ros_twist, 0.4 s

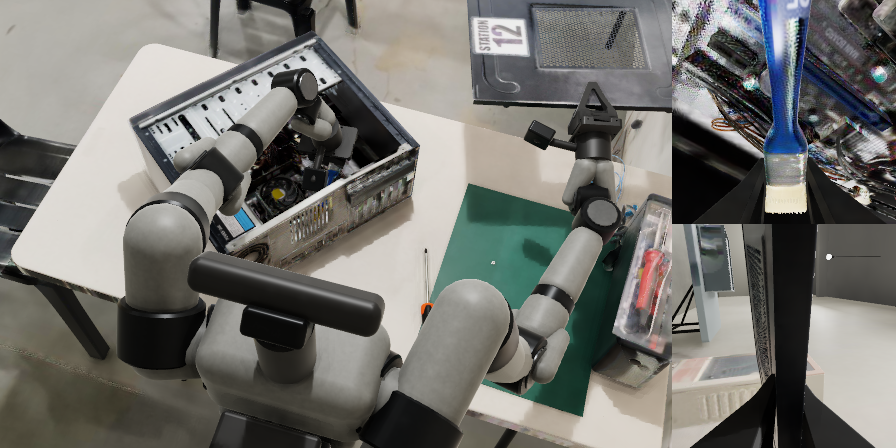R 659 -305 288, 96 20 21, -21 -3 98, 11. L 557 115 52, 16 -12 -98, 0 99 -12, 25. Camera -266 -126 1242, 49 14 -86, 28 -96 0

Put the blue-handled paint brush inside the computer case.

right_twist: {linear: {x: 0.000, y: 0.000, z: 0.000}, angular: {x: 0.00, y: 0.00, z: 0.00}}
right_gripper: {position: 0.000}
left_twist: {linear: {x: 0.000, y: -0.007, z: -0.049}, angular: {x: 0.00, y: 0.00, z: -0.01}}
left_gripper: {position: 0.000}
